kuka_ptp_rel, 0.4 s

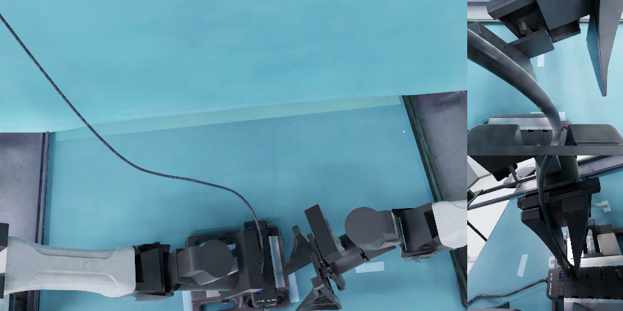R joints 3 80 34 21 -17 14, -34 -82 102, -24 88 -41, 94 9 -34, 74. L joints -6 104 60 11 1 0, -1 -19 76, -2 -84 -54, -100 2 0, 12. Camera -150 45 963, 42 -5 -91, -12 -99 0

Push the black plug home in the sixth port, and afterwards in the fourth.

R: PTP_REL {A1 -0.02, A2 0.01, A3 0.04, A4 0.04, A5 -0.03, A6 0.23}
R: GRIP(73.7)
L: PTP_REL {A1 0.00, A2 0.00, A3 0.01, A4 0.00, A5 -0.13, A6 0.01}
L: GRIP(0.0)
